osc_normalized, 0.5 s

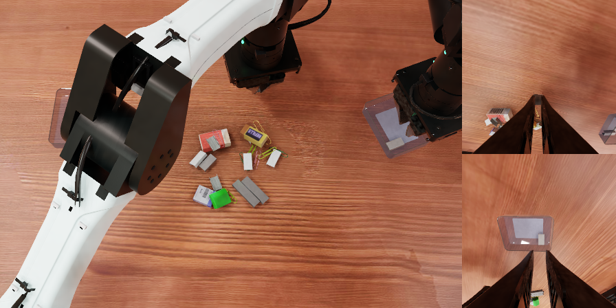R 325 -243 67, 2 2 -100, -92 -40 -3, 20. L 403 -26 34, -1 1 -100, 24 -97 -1, 12. Camera 12 15 701, 38 0 -92, 2 -100 1

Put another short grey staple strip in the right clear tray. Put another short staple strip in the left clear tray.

[0.026, 0.312, 0.099, 0.009, -0.092, 0.262, 0.37, -0.121, 0.446, 0.023, -0.024, 0.014, 0.492, 0.89]
